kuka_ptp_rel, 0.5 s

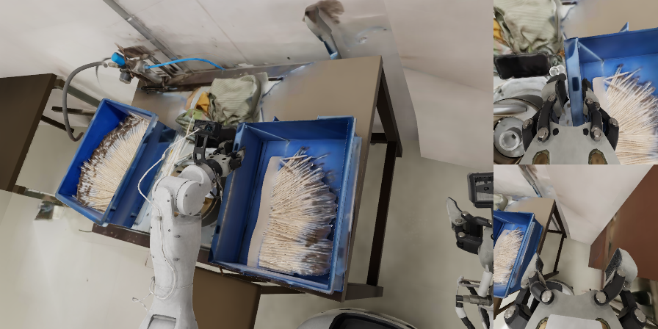R joints -66 -40 80 -135 -49 30 74, 460 -240 318, 83 14 -55, 17 -99 1, 120. L joints 67 -78 -95 -90 75 -8 -61, 563 330 115, 70 -5 -71, -5 -100 1, 24. Camera 319 -174 881, 23 51 -83, 22 -86 -46

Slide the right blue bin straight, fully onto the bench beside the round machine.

L: PTP_REL {A1 0.45, A2 -0.35, A3 -0.01, A4 0.43, A5 0.56, A6 0.50, A7 1.40}
L: GRIP(0.0)
